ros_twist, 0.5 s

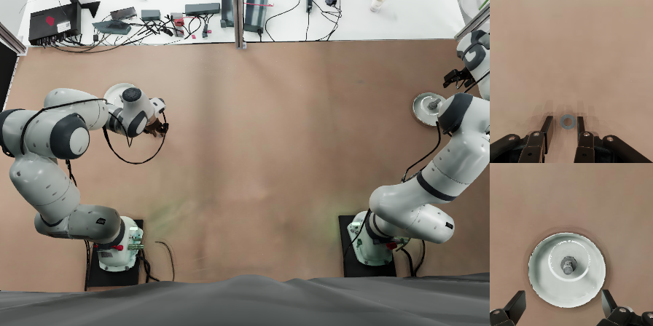R 581 -932 185, 0 0 -100, 1 -100 0, 87. L 457 402 21, 0 0 -100, 1 -100 0, 31. Camera -143 -3 1309, 33 0 -95, -2 -100 -1

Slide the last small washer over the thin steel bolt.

right_twist: {linear: {x: 0.000, y: 0.000, z: 0.000}, angular: {x: 0.00, y: 0.00, z: 0.00}}
right_gripper: {position: 0.087}
left_twist: {linear: {x: 0.001, y: -0.001, z: -0.003}, angular: {x: 0.00, y: 0.00, z: 0.00}}
left_gripper: {position: 0.031}
